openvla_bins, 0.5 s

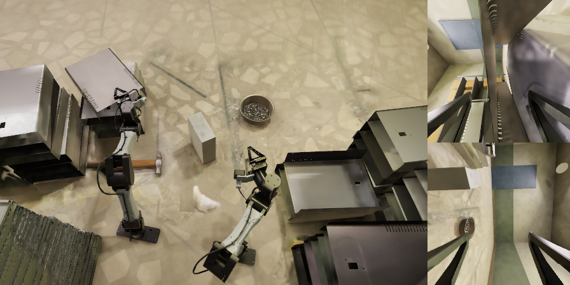R 146 56 1159, -37 -78 50, 1 -54 -84, 97. L -465 -229 1391, -50 -72 48, 0 55 83, 91. Camera 1364, 0 -53 -85

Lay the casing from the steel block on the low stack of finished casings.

128 128 128 128 128 128 255 150 139 94 147 130 134 240
